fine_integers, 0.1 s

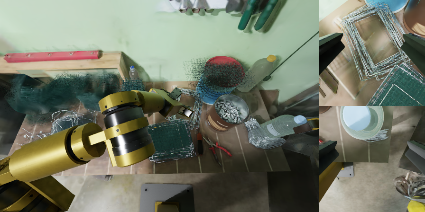R 425 -458 214, 0 1 -100, 4 -100 -1, 91. L 559 -36 163, 42 -39 -82, -68 -74 1, 78. Camera 309 41 663, 42 2 -91, 1 -100 -2
42488,-45835,21374,-31312,-656,4,9100,55876,-3562,16347,26084,-10077,8150,7840

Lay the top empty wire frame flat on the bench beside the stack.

42495,-45831,21371,-31311,-651,7,9100,57241,-3529,13297,26947,-8756,8555,8022
